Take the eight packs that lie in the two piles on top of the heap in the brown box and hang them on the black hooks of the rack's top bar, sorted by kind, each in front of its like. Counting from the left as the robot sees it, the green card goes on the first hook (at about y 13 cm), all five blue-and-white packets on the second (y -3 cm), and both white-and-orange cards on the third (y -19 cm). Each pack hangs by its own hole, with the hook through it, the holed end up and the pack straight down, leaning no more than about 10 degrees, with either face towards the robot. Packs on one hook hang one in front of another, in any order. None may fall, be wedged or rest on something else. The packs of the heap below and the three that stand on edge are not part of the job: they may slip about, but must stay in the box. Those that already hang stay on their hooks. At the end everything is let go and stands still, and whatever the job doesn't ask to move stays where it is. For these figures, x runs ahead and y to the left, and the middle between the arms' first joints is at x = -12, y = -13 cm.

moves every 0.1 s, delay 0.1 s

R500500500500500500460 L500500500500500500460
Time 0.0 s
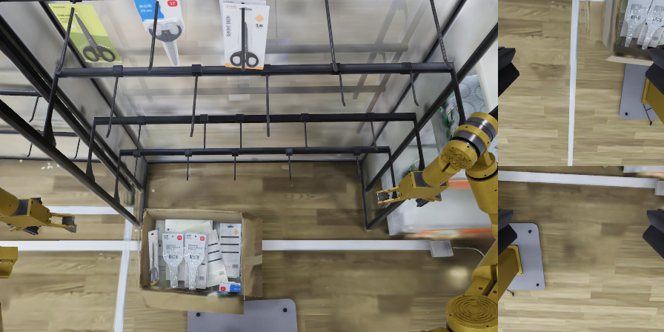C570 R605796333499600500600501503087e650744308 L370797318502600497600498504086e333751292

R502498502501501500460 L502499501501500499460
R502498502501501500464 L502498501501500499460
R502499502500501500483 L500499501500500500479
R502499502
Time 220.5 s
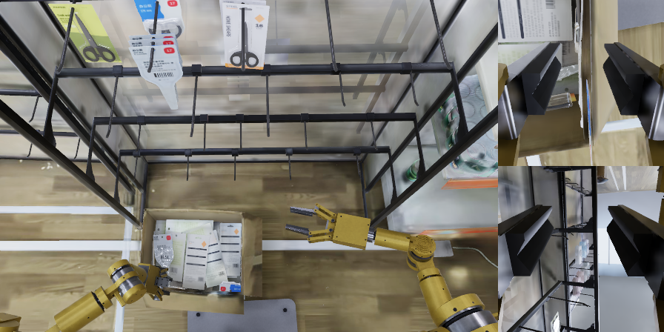C570 R531822332406520527472497404044e632788242 L429896289517598496485498401034e370791242

L503512500500500500486
L502508500500500500491
L501502500500500500480
L500500500500500500480
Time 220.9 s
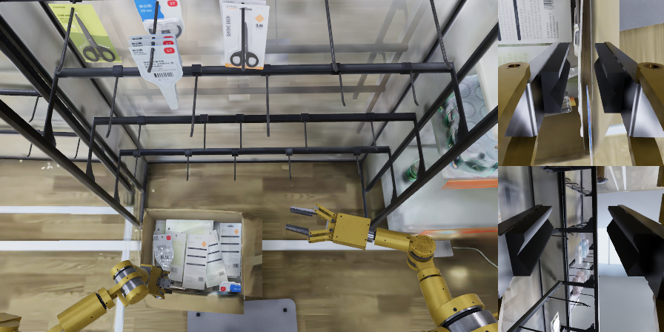C570 R531822332406520527472497404044e632788242 L430899289517598496485498401010e370791243

L500500500500500500491
hold
hold
hold
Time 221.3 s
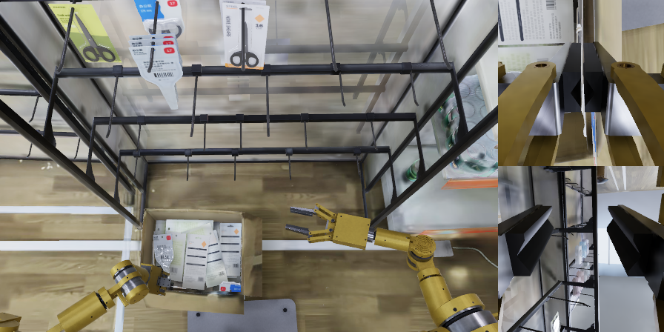C570 R531822332406520527472497404044e632788242 L430899289517598496485499401002e370791243

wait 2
L500494500
L500488501
L499473504
L498462505
L499457506
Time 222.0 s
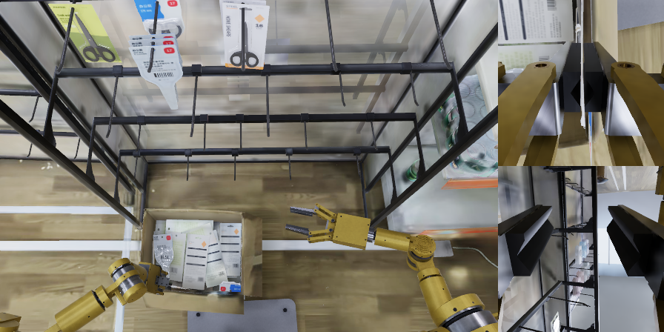C570 R531822332406520527472497404044e632788242 L429889289516599495485498401002e369791244

L499457506
L499457507
L499457507
L501474506
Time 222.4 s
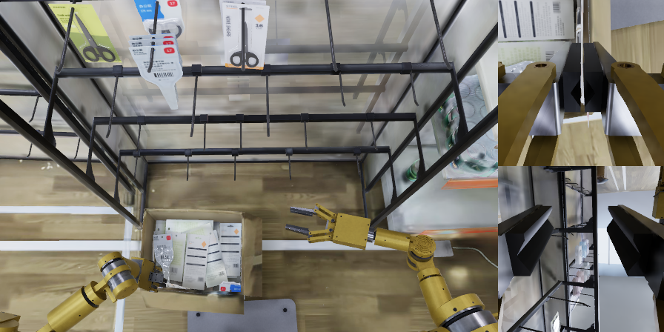C570 R531822332406520527472497404044e632788242 L428871291516599495485498401002e369791246

L502492504
hold
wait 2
R499501502501500500500e497501501
R497505505503501500500e493502502
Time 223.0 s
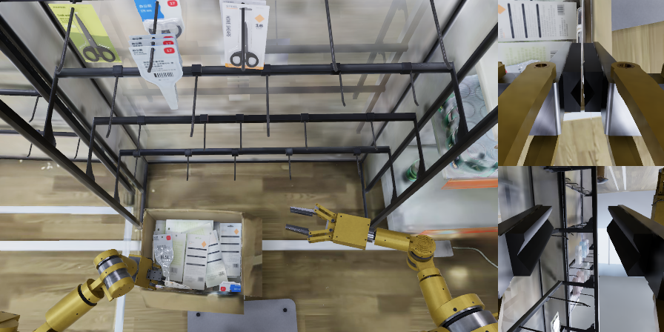C570 R531822331406521526473497404044e631789242 L429870292517599496485498401002e369790247

R494510510506501499500e488504503
R489514513507501498500e482506504
R485516516509502498500e477507505
R480519516511502498500e472507506
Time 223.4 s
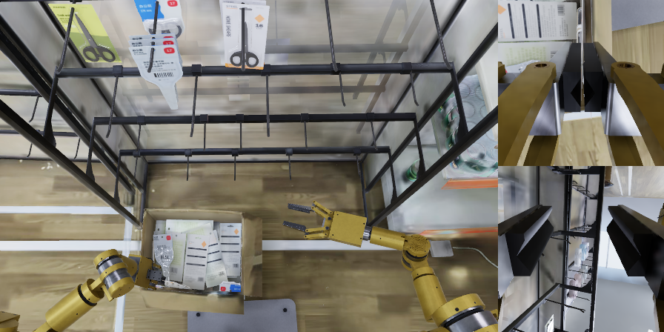C570 R528828337407521531470510405044e625790244 L429870292517599496485498401002e369790247

R474522514512501497500e468507508
R467521513513500496500e465506509
R461520509513499496500e463505510
R456519505513498496500e462503511
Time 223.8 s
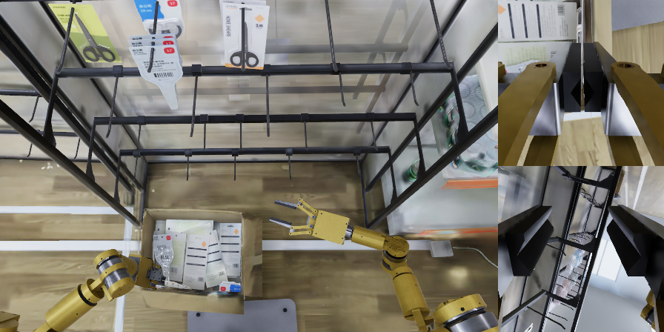C570 R516838342409521535472531409044e612793247 L429870292517599496485498401002e369790247

R451517501513497496500e461501512
R448513496513495496500e461499512
R446510492513494497500e462497512
R447506490513494497500e465496512
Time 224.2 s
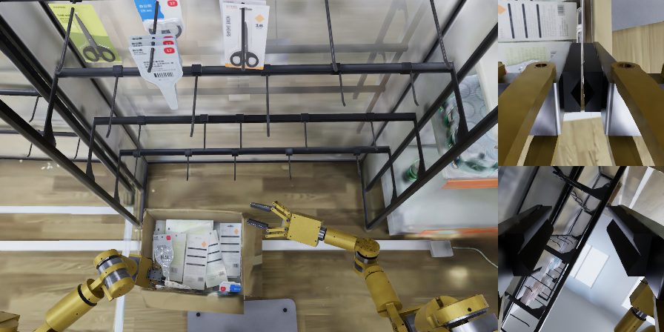C570 R496846341408521533482552417044e598793252 L429870292517599496485498401002e369790247

R450502488511494497500e469495510
R455500487510494498500e473495509
R462498488508494499500e477495508
R471497490506496499500e483496506
